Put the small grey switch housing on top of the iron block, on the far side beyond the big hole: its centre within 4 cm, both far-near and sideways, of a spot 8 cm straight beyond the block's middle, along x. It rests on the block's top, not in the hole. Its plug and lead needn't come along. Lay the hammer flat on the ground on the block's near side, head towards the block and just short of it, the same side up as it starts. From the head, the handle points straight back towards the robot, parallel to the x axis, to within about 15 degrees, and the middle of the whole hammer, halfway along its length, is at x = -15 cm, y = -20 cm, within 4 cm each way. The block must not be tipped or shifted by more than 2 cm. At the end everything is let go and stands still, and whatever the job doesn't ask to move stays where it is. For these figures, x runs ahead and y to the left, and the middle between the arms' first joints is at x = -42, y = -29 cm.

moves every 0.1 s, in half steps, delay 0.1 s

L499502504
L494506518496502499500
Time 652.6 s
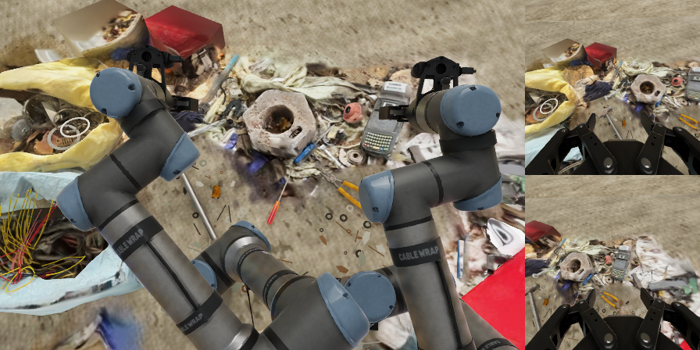C568 R578700363503588548600501492088 L444700372503589546600501491088

L487514542492506500500
L478526570487510499500
L473542602484514499500
L474564633479516498500
L480590662473520500500
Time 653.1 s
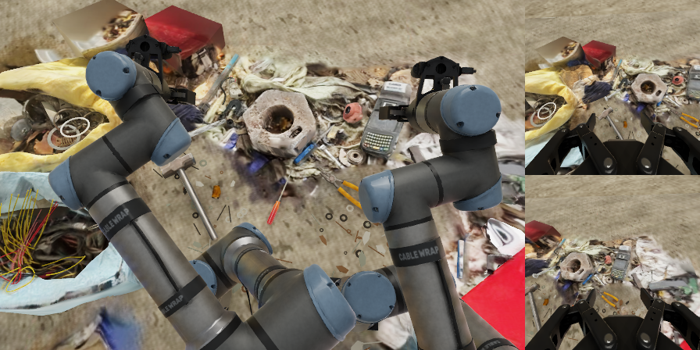C568 R578700363503588548600501492088 L441703382506591541599500487088

L492618688470522502500
L510650707468526503500
L513626665476520503500
L533652671475522506500
L552678675473524508500
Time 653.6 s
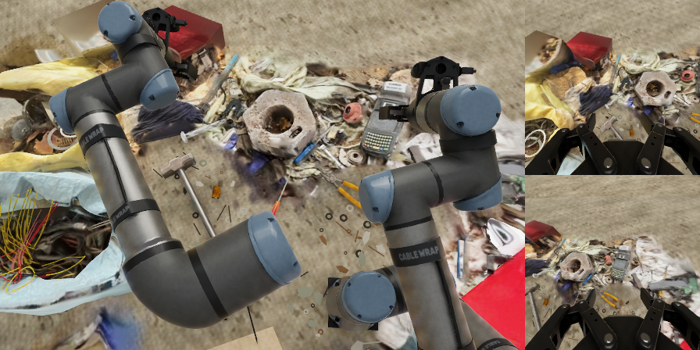C568 R578700363503588548600501492088 L441721408509596526597498476088

L548646637479518507500
L568676645477520509500
L586702643475522509500
L573666611481518508500
L589690610479520509500
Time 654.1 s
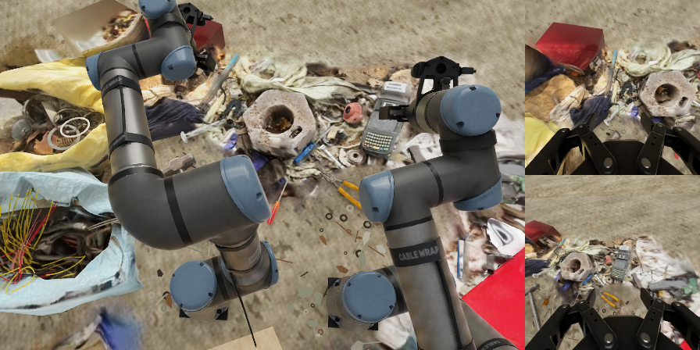C568 R578700363503588548600501492088 L450748431507599513594498466088

L600702601482520510500
L608714593480520512500
L587670569486516509500
L584660556488514509500
L572636542490512508500
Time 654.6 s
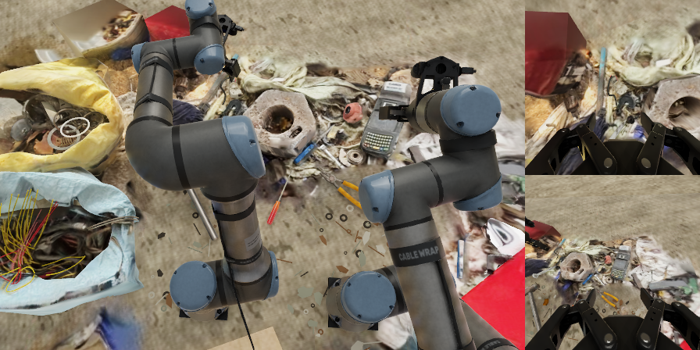C568 R578700363503588548600501492088 L464776444503600503590499457088

L560610530491510506500
L541576520495508505500
L525546513497504503500
L514524507
L507512505
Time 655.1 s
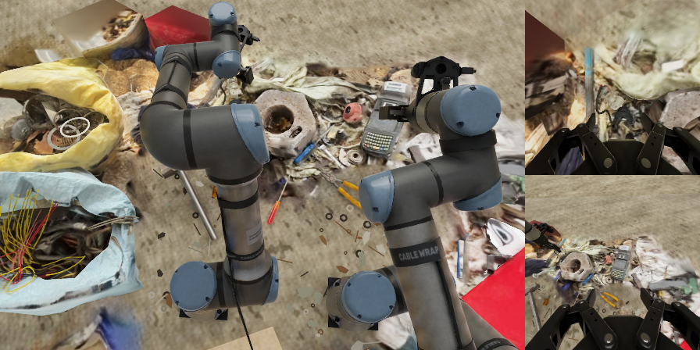C568 R578700363503588548600501492088 L471789448500600500588500453088

L503506503
L500504502
hold
hold
hold
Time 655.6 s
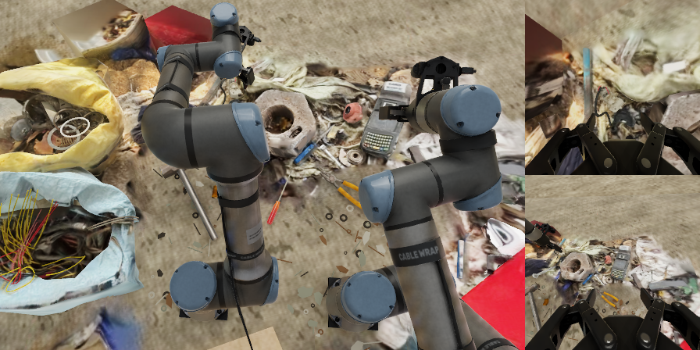C568 R578700363503588548600501492088 L471789448500600500588500453088

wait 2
L500510500500498500488
L500520500500494500488
L500530500500492500475
L502536500500490500475
L502532500500492500480
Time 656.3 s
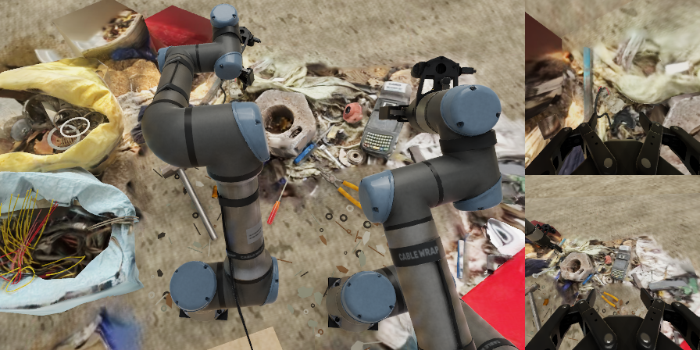C568 R578700363503588548600501492088 L471792448500600500589500455076

L502532500500494500486
L502530498500496500491
L500530498
L500524498
L500522498
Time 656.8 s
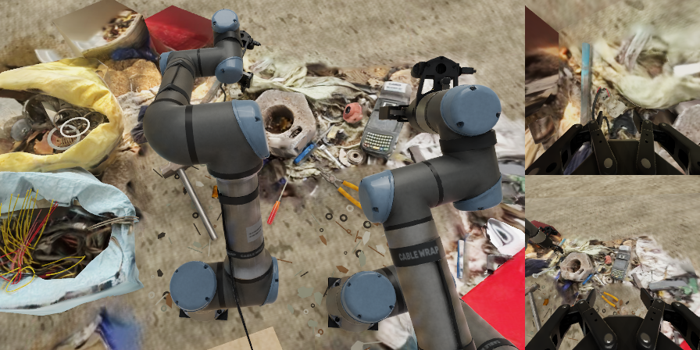C568 R578700363503588548600501492088 L471796448500600500591500458062

L500520498
L500520498
L500520498
L500518498
L500516498
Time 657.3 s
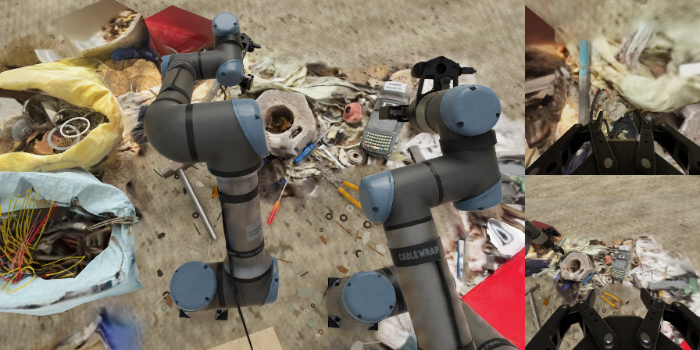C568 R578700363503588548600501492088 L471799448500600500591500458062

L500516498
L498514498
L498514498
L498514500
L498512500
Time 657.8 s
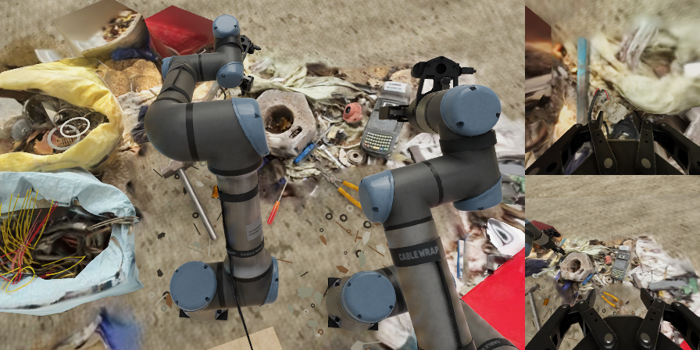C568 R578700363503588548600501492088 L471801448500600500591500458062

L498510498
L498510498
L498510498
L498510498
L498510498
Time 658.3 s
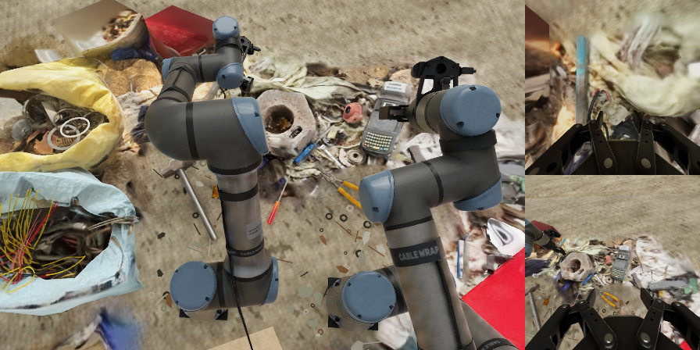C568 R578700363503588548600501492088 L471802449500600500591500458062

L498510498
L498510498
L498510498
L498510498
L498510498
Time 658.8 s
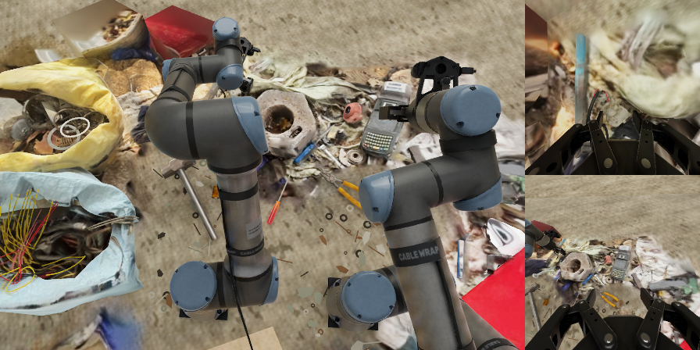C568 R578700363503588548600501492088 L471803449500600500591500458062

L500508498
L500506498
L500504500
L502504500
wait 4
L502500500500500498460
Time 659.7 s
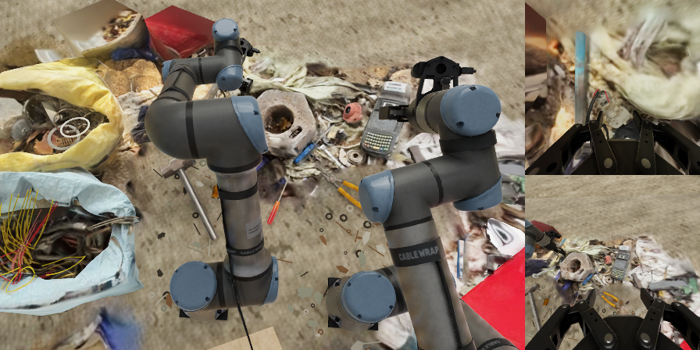C568 R578700363503588548600501492088 L470804449500600500591500458062

L502500500500500498460
L502500500500500498460
hold
L500500500498500500460
L500500500500500500460
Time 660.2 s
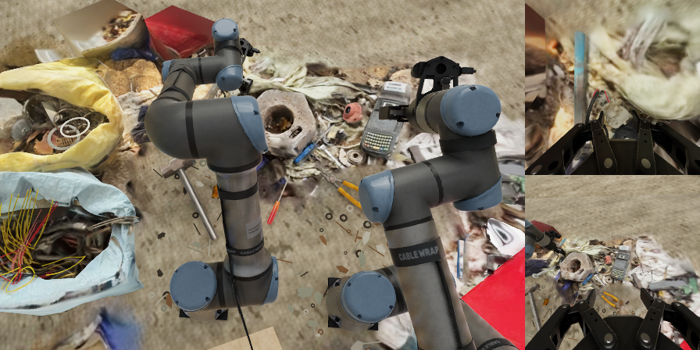C568 R578700363503588548600501492088 L471804448500600500591500458057

L500500500500500500460
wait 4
L500478500
L500456500
L500416500
L500380500
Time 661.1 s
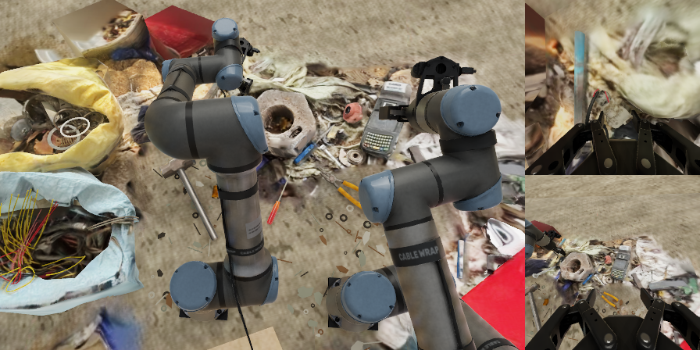C568 R578700363503588548600501492088 L471802448500600499591500458057

L513350495
L527330490
L527362490
L521402491
L513442495
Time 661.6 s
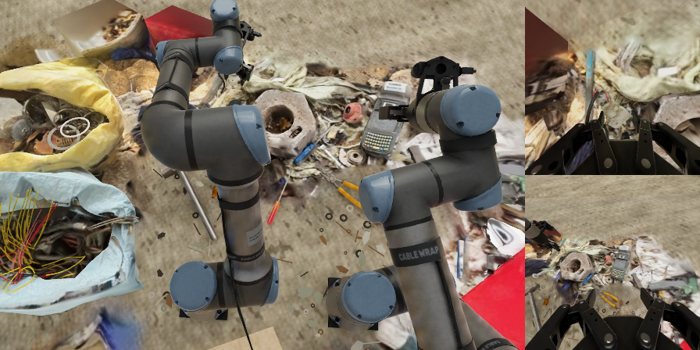C568 R578700363503588548600501492088 L473781448500600500591500458057

L507468496
L504482499
L502488500
L500492500
hold
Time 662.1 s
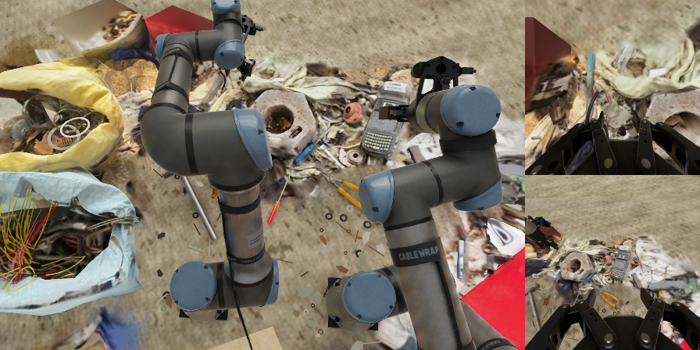C568 R578700363503588548600501492088 L474777447500600500591500458057

hold
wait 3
L504504499
L514504497500492500490
L531508493498484500490
L552510487498472500490
